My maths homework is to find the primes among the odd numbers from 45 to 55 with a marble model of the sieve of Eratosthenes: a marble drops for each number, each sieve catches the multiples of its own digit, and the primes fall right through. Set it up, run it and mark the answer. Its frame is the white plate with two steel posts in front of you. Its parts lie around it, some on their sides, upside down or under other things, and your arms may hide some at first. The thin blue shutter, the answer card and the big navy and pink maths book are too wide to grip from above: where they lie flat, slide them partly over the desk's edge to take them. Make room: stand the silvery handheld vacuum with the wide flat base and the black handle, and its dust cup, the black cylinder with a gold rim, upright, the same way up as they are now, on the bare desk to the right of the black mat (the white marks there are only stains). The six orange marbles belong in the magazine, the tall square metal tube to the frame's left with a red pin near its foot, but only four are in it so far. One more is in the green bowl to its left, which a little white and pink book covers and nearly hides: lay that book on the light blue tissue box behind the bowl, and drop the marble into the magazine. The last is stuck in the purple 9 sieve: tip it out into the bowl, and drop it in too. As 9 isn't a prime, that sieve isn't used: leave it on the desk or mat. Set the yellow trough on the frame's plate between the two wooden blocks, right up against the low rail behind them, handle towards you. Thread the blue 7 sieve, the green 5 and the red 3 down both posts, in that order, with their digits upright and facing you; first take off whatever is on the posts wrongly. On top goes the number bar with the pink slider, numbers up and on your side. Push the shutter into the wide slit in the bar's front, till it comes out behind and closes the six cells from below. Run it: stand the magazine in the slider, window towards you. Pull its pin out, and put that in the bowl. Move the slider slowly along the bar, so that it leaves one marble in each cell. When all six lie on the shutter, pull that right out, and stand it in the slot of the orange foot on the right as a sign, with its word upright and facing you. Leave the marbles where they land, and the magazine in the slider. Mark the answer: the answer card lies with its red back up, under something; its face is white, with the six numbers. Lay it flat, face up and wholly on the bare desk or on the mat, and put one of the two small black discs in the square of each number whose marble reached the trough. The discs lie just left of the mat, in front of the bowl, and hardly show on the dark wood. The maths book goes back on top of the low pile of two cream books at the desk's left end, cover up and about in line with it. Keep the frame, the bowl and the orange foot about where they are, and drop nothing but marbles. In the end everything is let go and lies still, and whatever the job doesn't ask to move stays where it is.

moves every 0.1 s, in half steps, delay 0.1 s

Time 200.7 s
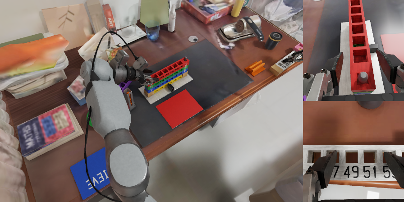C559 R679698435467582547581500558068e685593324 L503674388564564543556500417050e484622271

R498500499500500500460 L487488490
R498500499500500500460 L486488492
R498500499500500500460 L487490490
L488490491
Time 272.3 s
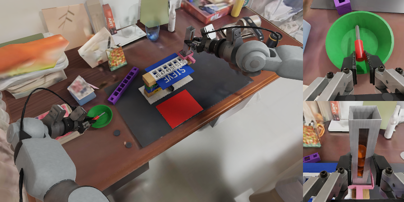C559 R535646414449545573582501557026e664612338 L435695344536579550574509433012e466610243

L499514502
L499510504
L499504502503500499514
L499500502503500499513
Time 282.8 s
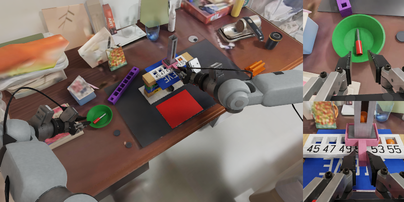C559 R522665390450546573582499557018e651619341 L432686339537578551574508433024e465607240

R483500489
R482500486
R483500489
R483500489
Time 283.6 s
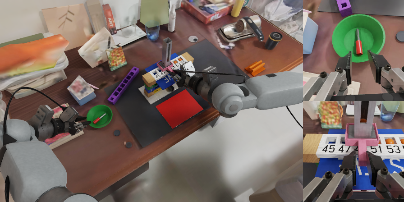C559 R516665387450546573583499556018e645619342 L432686339537578551574508433024e465607240

R483500489
R483500489
R483500489
R483500489
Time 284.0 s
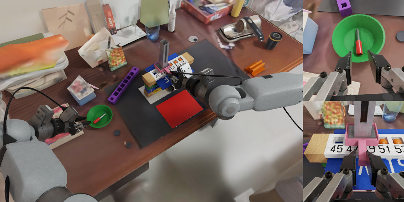C559 R514665385450546573582499557018e642619342 L432686339537578551574508433024e465607240

R483500489
R482500486
R484500487
R481500488
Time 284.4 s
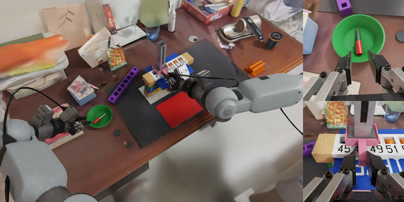C559 R511665383450546573583499556018e639619342 L432686339537578551574508433024e465607240

R483500489
R483500489
R483500489
R483500489
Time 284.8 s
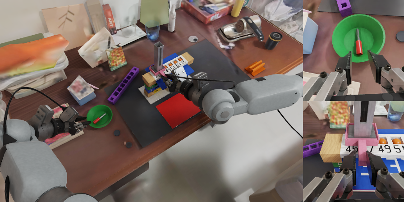C559 R508665381450546573582499557018e636620342 L432686339537578551574508433024e465607240

R483500489
R483500489
R484500487
R483500489
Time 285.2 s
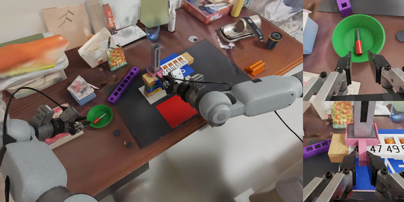C559 R505665379450546573582499557018e633620342 L432686339537578551574508433024e465607240

R483500489
R483500489
R484500487
R488500491
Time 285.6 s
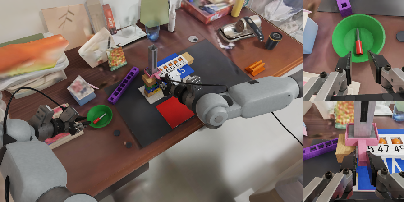C559 R503665377450546573583499557018e630620341 L432686339537578551574508433024e465607240

R488500491
R488500493
R488500493
R488500493
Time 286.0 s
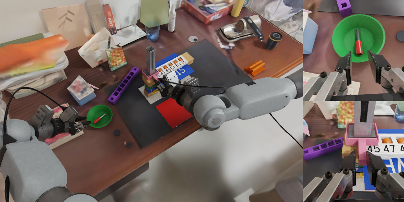C559 R501665376450546573582499557018e628620341 L432686339537578551574508433024e465607240

R487500490
R488500491
R493500495e494490500
R496500499e496490499
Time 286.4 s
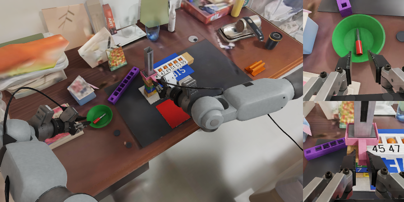C559 R499665375450547573582500557018e626620341 L432686339537578551574508433024e465607240

hold
hold
hold
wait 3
R500500500500500500514
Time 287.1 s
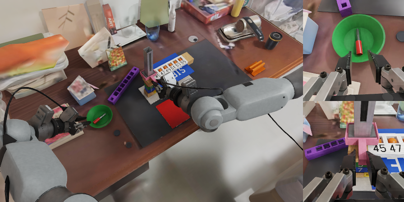C559 R499665374450547573582500557018e626619341 L432686339537578551574508433024e465607240

R500500500500500500514
R500500500500500500511
hold
hold
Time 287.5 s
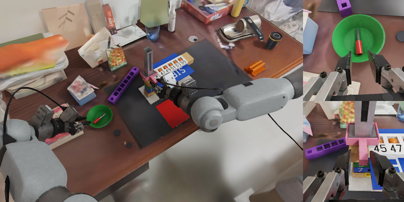C559 R499665374450547573582500557031e626619341 L432686339537578551574508433024e465607240

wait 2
R519486479
R535474460
R533468453501498503500
R544486476505490504500
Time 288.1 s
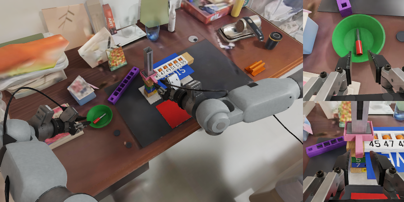C559 R503662370450547573583500556032e630617341 L432686339537578551574508433024e465607240

R562502500509486505500
R578514515509488504500e609498502
R549516500504490501500e570496497
R550512504507488503500
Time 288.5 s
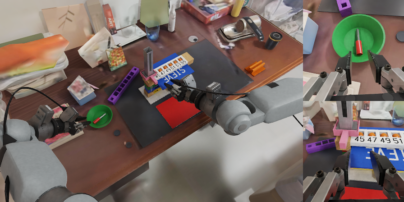C559 R514662370443541571578499563032e646617341 L432686339537578551574508433024e465607240

R558508510513482505500
R579522518511484504500
R553520508506490502500
R550522509509486504500
